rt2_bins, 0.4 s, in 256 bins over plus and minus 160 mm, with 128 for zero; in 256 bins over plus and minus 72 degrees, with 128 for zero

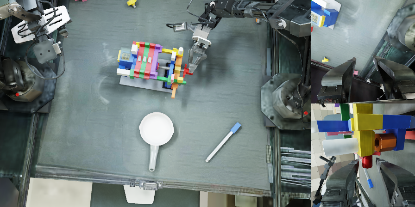R 77 -109 92, -87 34 -36, 37 -4 -93, 33. L 84 291 262, 5 -11 -99, -43 89 -12, 31. Camera -272 -11 1031, 23 1 -97, 7 -100 0

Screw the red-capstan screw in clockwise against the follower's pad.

0 127 128 129 122 76 130 122 128 128 128 128 128 128 128
